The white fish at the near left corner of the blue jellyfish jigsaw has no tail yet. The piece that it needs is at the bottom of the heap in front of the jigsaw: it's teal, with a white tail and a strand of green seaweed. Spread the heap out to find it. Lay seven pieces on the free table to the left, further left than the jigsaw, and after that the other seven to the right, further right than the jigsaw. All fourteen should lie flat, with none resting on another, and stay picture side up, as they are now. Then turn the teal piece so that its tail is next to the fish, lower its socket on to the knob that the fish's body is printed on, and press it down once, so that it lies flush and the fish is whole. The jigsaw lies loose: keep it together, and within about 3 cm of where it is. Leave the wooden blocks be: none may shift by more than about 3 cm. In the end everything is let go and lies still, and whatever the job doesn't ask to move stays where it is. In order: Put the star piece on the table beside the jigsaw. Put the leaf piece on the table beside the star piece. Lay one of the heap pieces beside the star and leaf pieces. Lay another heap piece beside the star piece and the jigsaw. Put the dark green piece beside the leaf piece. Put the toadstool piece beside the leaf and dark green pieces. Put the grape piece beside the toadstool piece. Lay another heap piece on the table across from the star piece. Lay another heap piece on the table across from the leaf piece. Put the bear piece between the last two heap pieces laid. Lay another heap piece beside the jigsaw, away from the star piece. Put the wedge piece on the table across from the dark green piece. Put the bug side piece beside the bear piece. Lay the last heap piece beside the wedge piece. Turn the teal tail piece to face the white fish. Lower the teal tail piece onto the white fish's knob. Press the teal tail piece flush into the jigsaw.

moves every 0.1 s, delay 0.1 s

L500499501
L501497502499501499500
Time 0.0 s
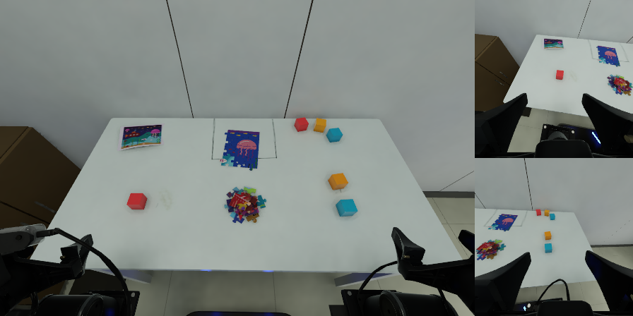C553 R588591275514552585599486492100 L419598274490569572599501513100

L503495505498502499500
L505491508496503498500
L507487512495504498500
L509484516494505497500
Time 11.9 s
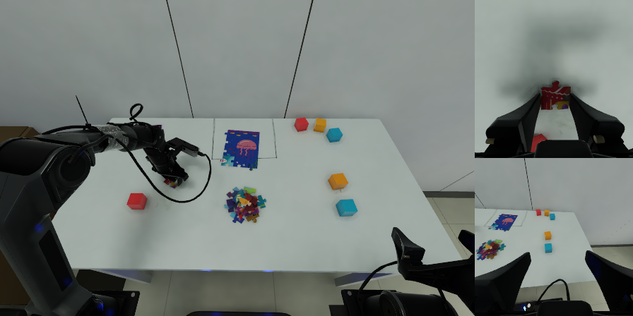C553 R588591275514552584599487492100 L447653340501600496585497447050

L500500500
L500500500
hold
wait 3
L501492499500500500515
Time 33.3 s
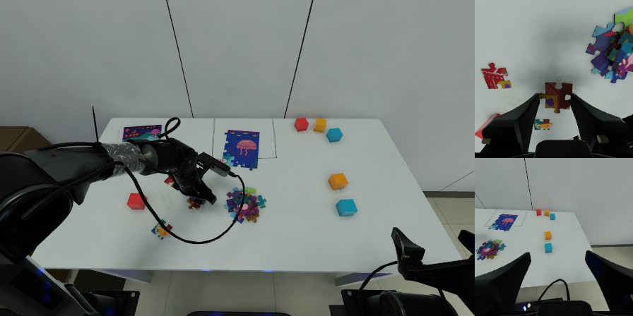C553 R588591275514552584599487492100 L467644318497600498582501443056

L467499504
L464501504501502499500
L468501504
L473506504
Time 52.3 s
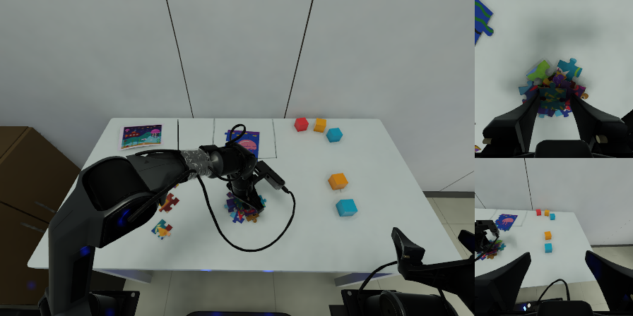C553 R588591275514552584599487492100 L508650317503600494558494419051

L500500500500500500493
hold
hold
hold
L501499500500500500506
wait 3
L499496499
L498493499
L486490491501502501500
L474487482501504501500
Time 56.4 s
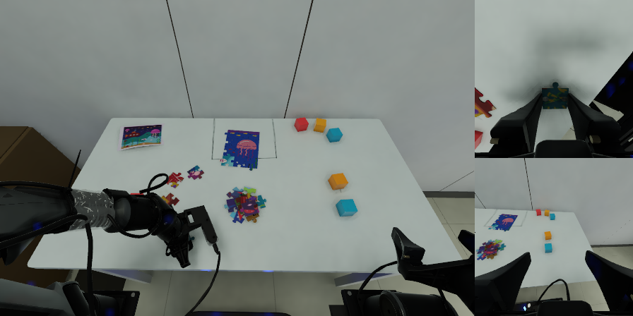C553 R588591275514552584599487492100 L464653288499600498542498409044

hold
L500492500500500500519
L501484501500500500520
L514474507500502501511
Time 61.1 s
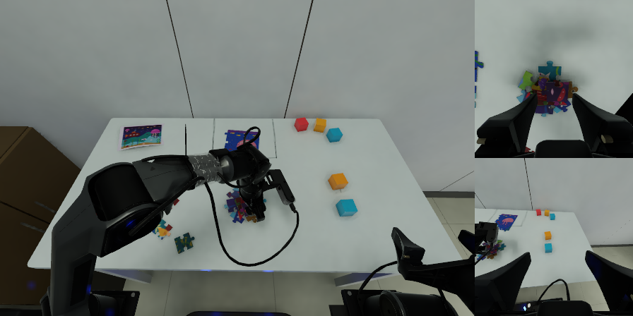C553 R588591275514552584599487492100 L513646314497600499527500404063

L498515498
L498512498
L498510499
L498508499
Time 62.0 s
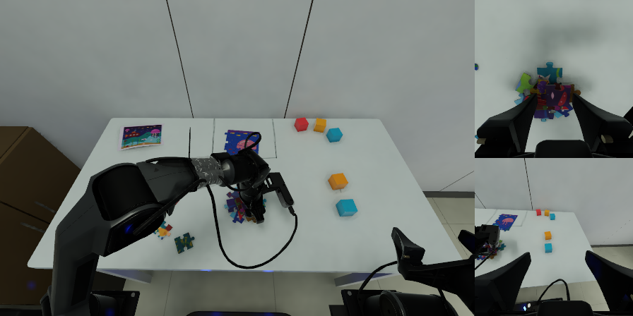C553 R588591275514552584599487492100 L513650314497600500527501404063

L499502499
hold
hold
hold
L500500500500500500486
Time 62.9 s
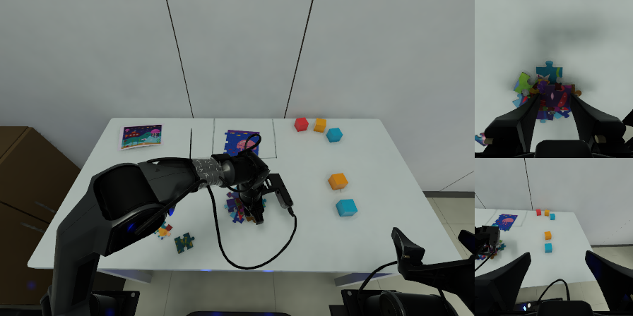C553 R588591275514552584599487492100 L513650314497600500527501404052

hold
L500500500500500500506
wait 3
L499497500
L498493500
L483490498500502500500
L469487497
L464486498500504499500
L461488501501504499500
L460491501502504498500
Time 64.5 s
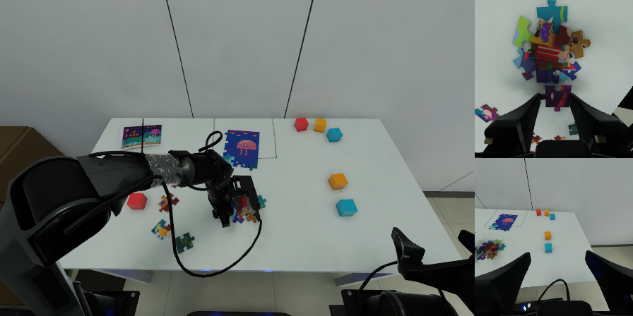C553 R588591275514552584599487492100 L488646311496600499521500402052

L461497499501503498500
L460499499501503498500
L463499498501502498500
L468503499501502498500
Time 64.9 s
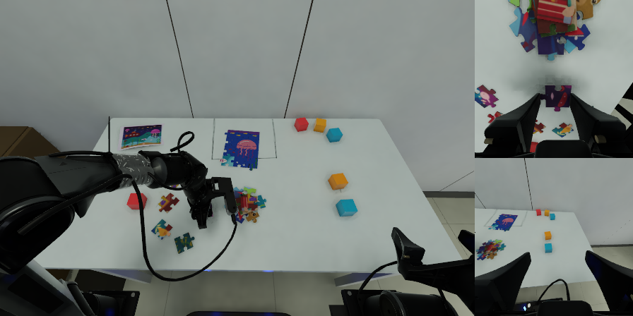C553 R588591275514552584599487492100 L475646310496600500517500401052

L475506499501502498500
L480507500501502498500
L484506500
L487504501501501498500
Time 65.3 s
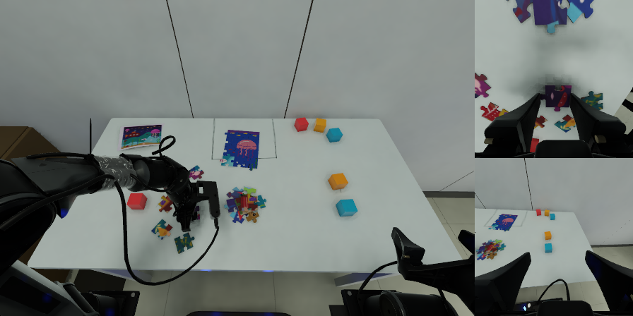C553 R588591275514552584599487492100 L467649309496600500514501401052

L490503501
L493501501500501498500
L496502501
L498504501
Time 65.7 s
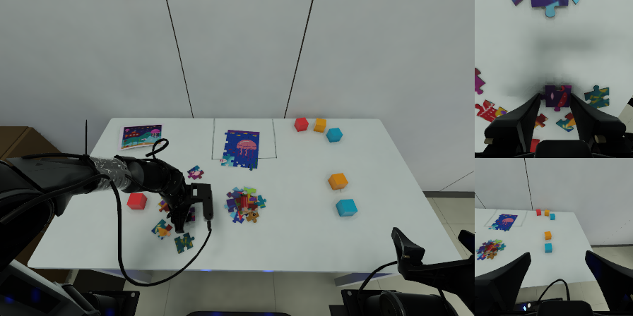C553 R588591275514552584599487492100 L464651309497600500513500401052

L499506501
L498508501
L498507500
L499504499
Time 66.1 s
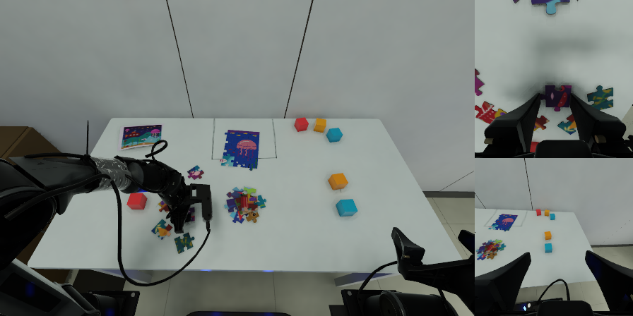C553 R588591275514552584599487492100 L463653310498600501512501401052

hold
hold
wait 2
L501493500500499500514
L502484500500499500509
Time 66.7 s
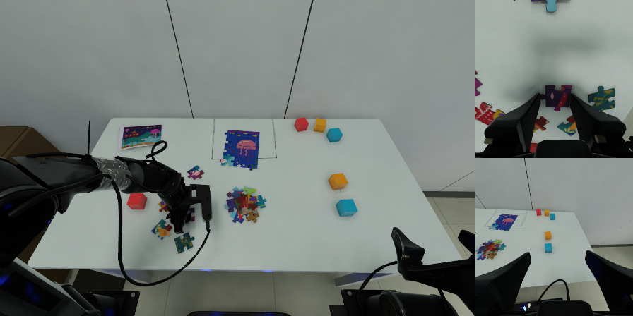C553 R588591275514552584599487492100 L464653310498600501513501401055

L516474503500501500500
L529465507500502500500
L541470509500503500500
L545479508
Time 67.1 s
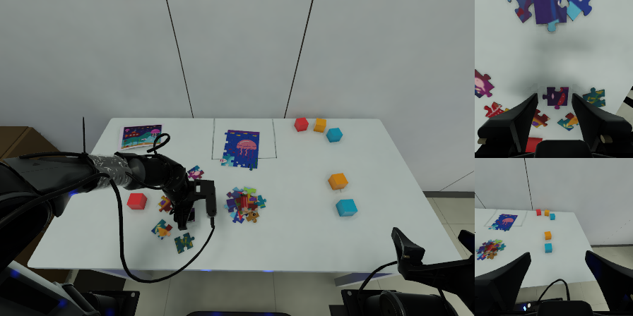C553 R588591275514552584599487492100 L471645311499600501511501401062

L539488506499502500500
L538495505
L539497506499502501500
L537497505
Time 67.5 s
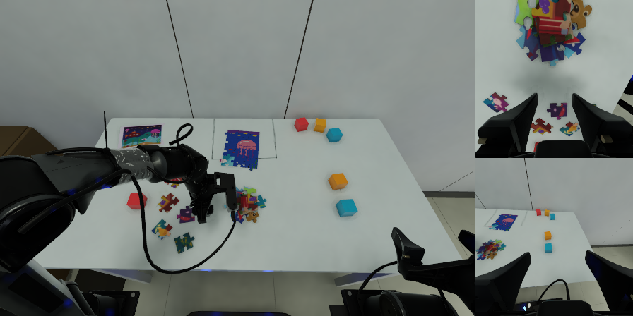C553 R588591275514552584599487492100 L484644314499600500508500400062

L539497505499501500500
L538498506499502500500
L536499506
L525498503
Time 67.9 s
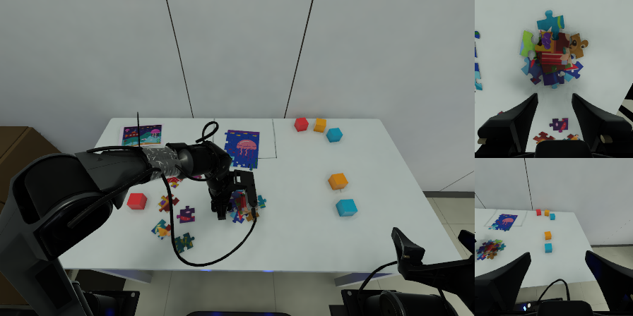C553 R588591275514552584599487492100 L494644315498600500506500400062

L521498501499501501500
L519498501
L520497502499501500500
L517497501
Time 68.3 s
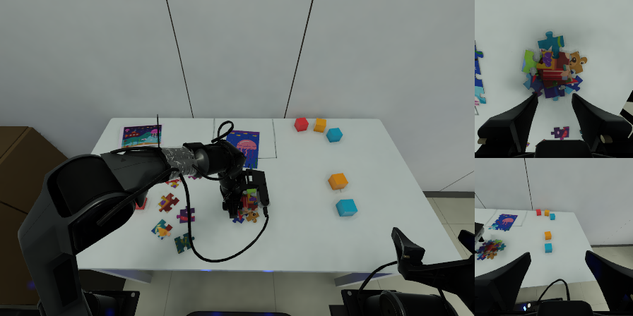C553 R588591275514552584599487492100 L502645317498600499505499400062

L515497501500501500500
L513497500
L512497500500501500500
L512496501
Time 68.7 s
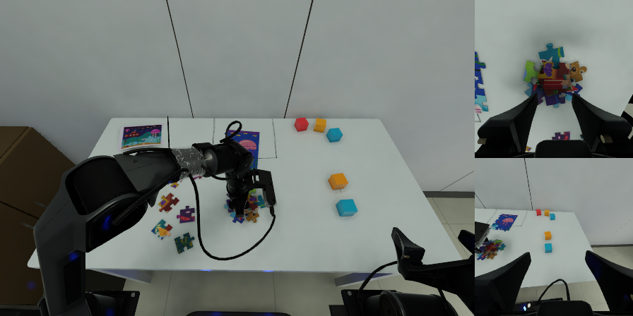C553 R588591275514552584599487492100 L505646317498600498504498400062

L512496501500501500500
L509496500
L506496499
L504495499
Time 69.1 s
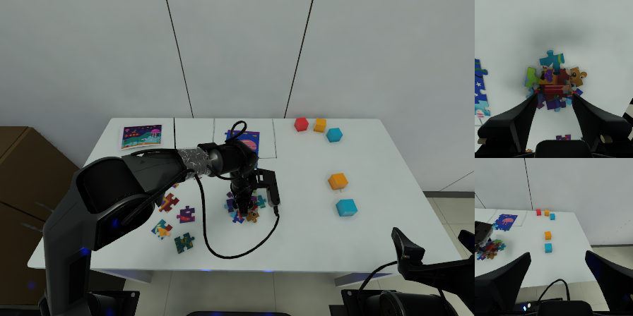C553 R588591275514552584599487492100 L508646317498600498503498400062

L504495499
L504495499
L503496499
L501497500
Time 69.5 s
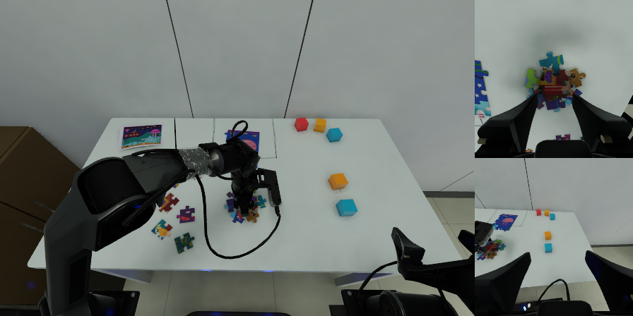C553 R588591275514552584599487492100 L508646317498600498503498400062

L500499500
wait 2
L501504500
L501508499501501500500
L501510499
L500512499
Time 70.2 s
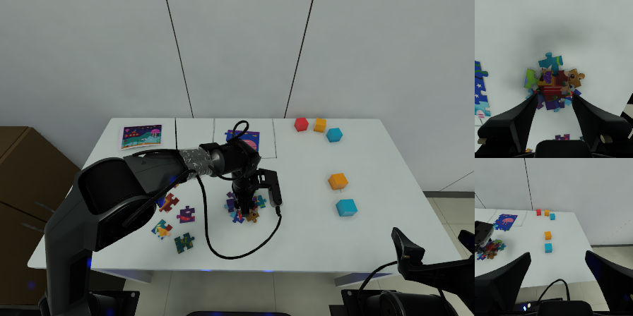C553 R588591275514552584599487492100 L509646317498600498503498400062

L499513499502501500500
L498514499
L498513499
L498510500
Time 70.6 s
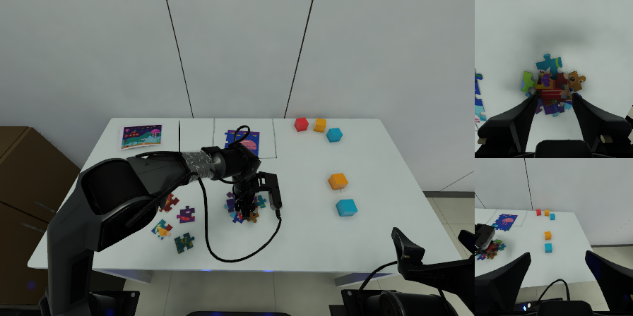C553 R588591275514552584599487492100 L509649316499600499503499400062

L498507500
L498505500
L497505500
L497505501
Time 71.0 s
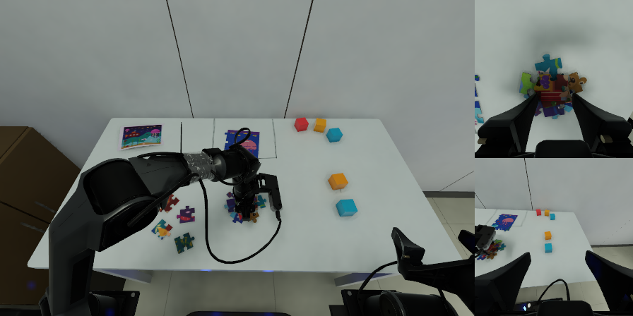C553 R588591275514552584599487492100 L509650316499600499503499400062

L497505501
L498503501
L498502501
hold
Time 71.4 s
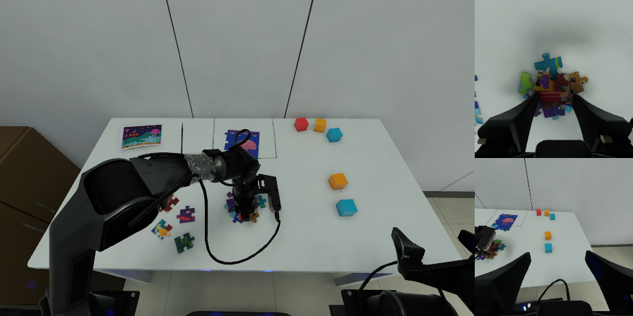C553 R588591275514552584599487492100 L509651316498600500502500400062

hold
hold
hold
L500500500500500500481
L500500500500500500481
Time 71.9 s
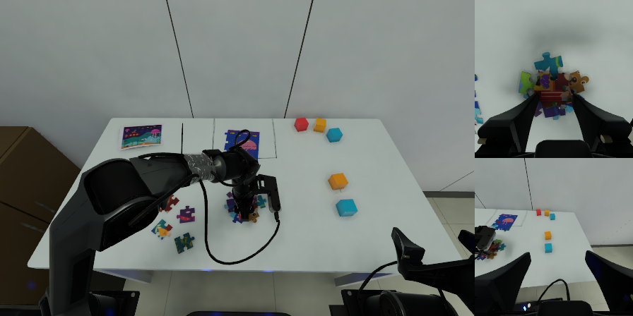C553 R588591275514552584599487492100 L509651316498600500502500400052

L500500500500500500491
hold
hold
hold
L500500500500500500506
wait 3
L499497500
L497494500
L484491504
L470487507
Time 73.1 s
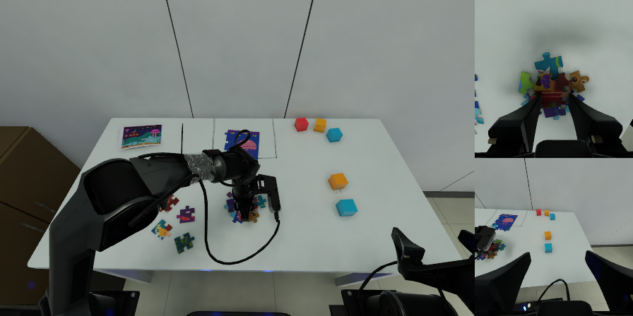C553 R588591275514552584599487492100 L508651316497600500502500400047

L465486509
L462488513
L462490513
L464492512
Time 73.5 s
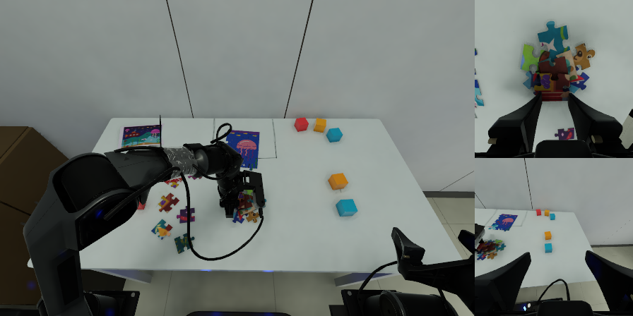C553 R588591275514552584599487492100 L495648319496600499502499400047

L463493512
L462494512
L464495512
L463497512
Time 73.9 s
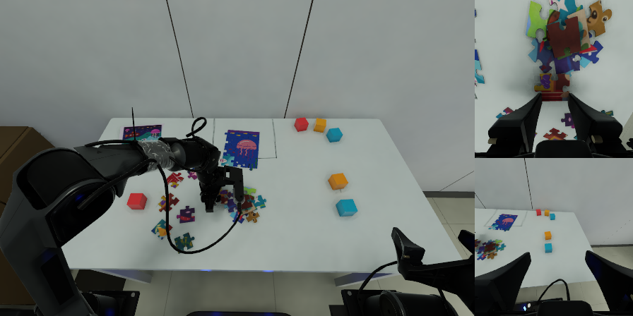C553 R588591275514552584599487492100 L482647322496600499501499400047

L462498512
L465498511
L470500509
L476503508
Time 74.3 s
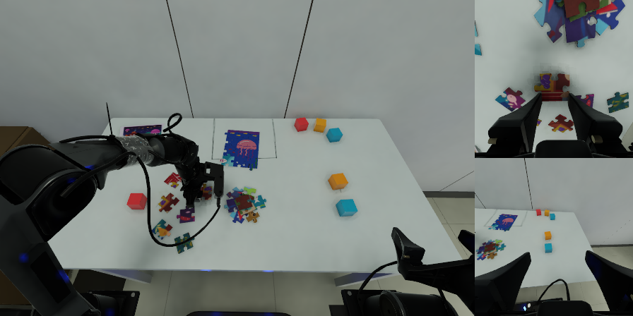C553 R588591275514552584599487492100 L469648326497600499501499400047

L481504507
L485503506
L488503505
L490502504
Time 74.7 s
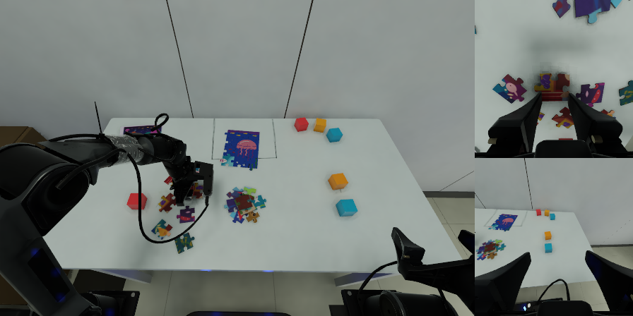C553 R588591275514552584599487492100 L463650327498600500501500400047

L492502503
L495504502
L497506501
L499508501
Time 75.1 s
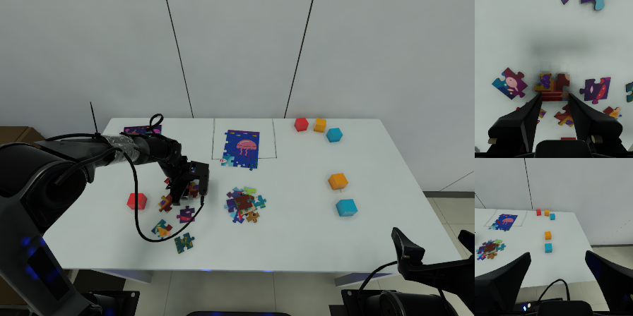C553 R588591275514552584599487492100 L461651328498600500500500400047

L499507500
L499505500
L500502500
hold
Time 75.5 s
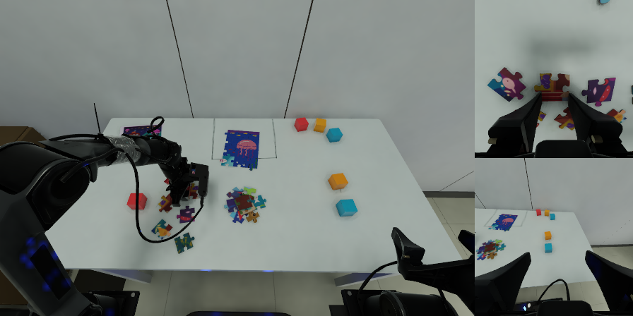C553 R588591275514552584599487492100 L461653328498600500500500400047

hold
hold
hold
hold
hold
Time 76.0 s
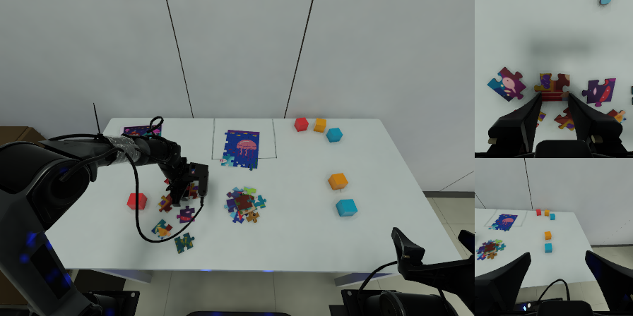C553 R588591275514552584599487492100 L461653328499600500501500400047

hold
L499493500500500500514
L499486500500501500509
L489471498
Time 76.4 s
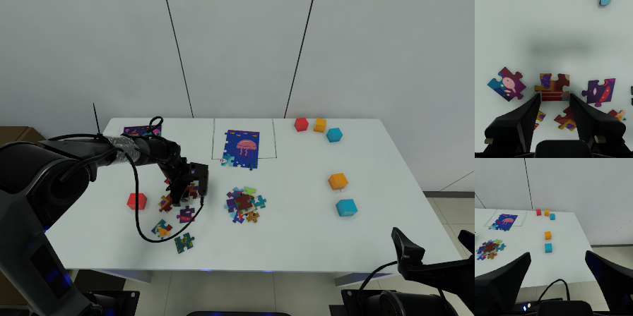C553 R588591275514552584599487492100 L461653328499600500501500400058

L479456498
L467452497501500501500
L460454496
L456458494
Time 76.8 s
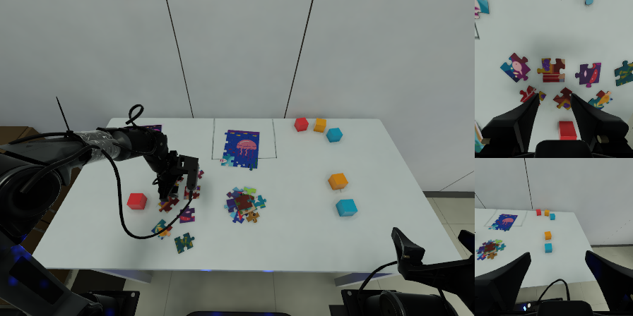C553 R588591275514552584599487492100 L452640328499600500502500400056

L454460493
L454462492499501502500
L454462491
L470472495
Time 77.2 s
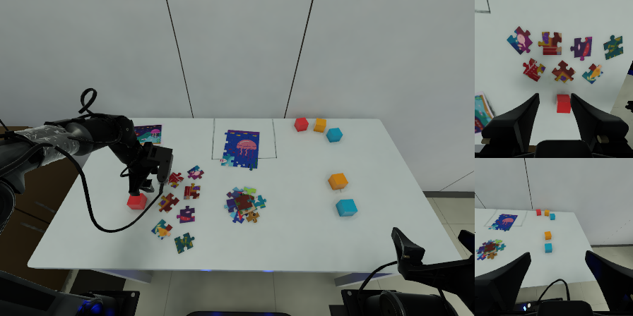C553 R588591275514552584599487492100 L437629326499600499502499400056

L484482498
L495491499
L498493500
L499493500
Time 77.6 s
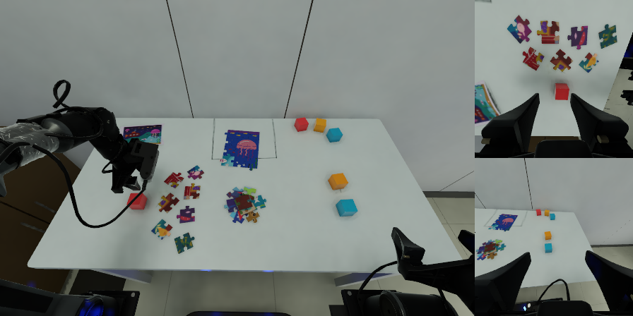C553 R588591275514552584599487492100 L433626325499600499502499400056

L499493500
L499494500
L498496501
L498498501
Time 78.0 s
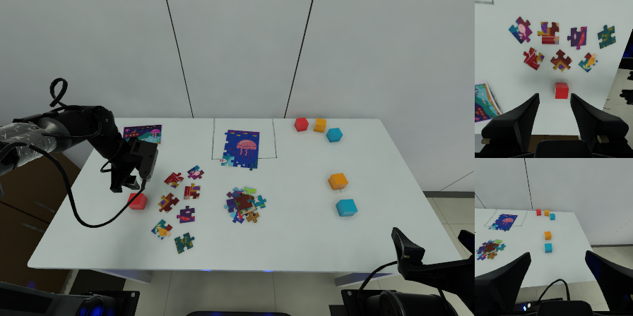C553 R588591275514552584599487492100 L433624325499600499502499400056

hold
hold
hold
hold
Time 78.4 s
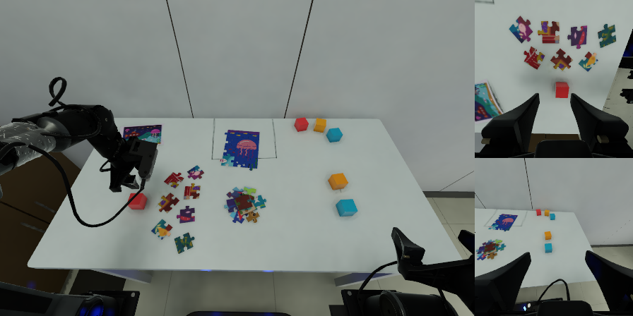C553 R588591275514552585599487492100 L433624325498600499501499400056

hold
R499498502499499501500
R497496504498498502500
R496494507496497503500
R495493511493497504500
R493493516490496504500
R491492520489496505500
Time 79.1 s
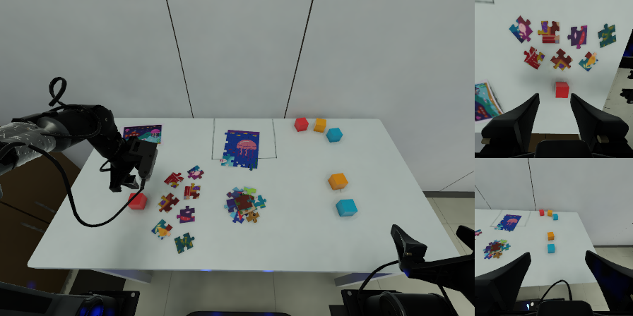C553 R586589277509555583599490496100 L433624325498600499501500400056

R488491524488495505500
R485491527487494506500
R481492531486493507500
R477495535485493507500
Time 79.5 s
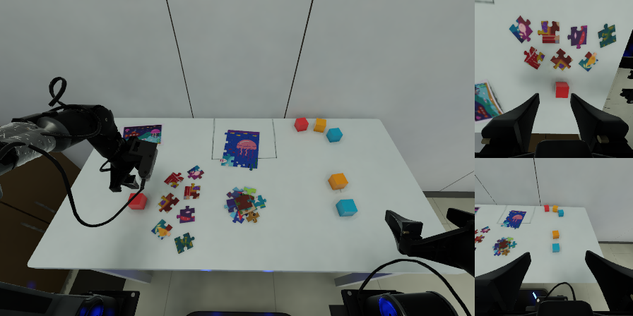C553 R581585284499565576600497504100 L433624325498600499501500400056

R475498539484494505500
R472502542483494504500
R466506543482494504500
R459512544482493504500
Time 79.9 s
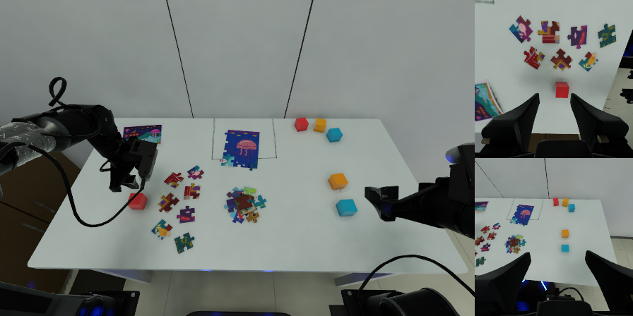C553 R573584296491577563599503511100 L433624325498600499501500400056

R455517543482494503500
R451524543481495502500
R447530540481495501500
R444537536481495500500
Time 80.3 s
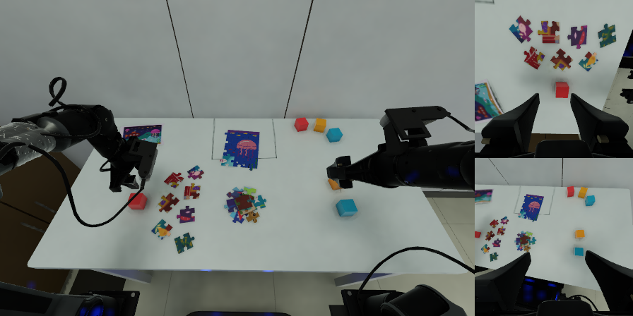C553 R559589310485587546598508517100 L433624325498600499501500400056

R442543531482495498500
R440548526483496497500
R440552521483496497500
R442556515484496496500
